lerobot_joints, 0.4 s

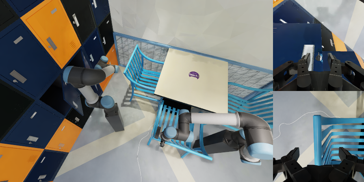R joints -157 -60 84 -114 -90 10, -180 52 127, 0 0 -100, 99 -10 0, 85. L joints -110 -91 132 -113 -63 54, 292 880 93, -32 43 -84, -81 -59 1, 40. Camera -404 227 1270, 48 12 -87, 25 -97 0
{"right_j1.pos": -157.1, "right_j2.pos": -59.8, "right_j3.pos": 84.3, "right_j4.pos": -114.5, "right_j5.pos": -89.8, "right_j6.pos": 9.8, "right_grip.pos": 100, "left_j1.pos": -110.3, "left_j2.pos": -90.7, "left_j3.pos": 131.9, "left_j4.pos": -112.7, "left_j5.pos": -63.0, "left_j6.pos": 54.5, "left_grip.pos": 47}

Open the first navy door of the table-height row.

{"right_j1.pos": -157.1, "right_j2.pos": -59.8, "right_j3.pos": 84.3, "right_j4.pos": -114.5, "right_j5.pos": -89.8, "right_j6.pos": 9.8, "right_grip.pos": 100, "left_j1.pos": -110.6, "left_j2.pos": -91.2, "left_j3.pos": 131.6, "left_j4.pos": -112.1, "left_j5.pos": -63.1, "left_j6.pos": 54.1, "left_grip.pos": 47}
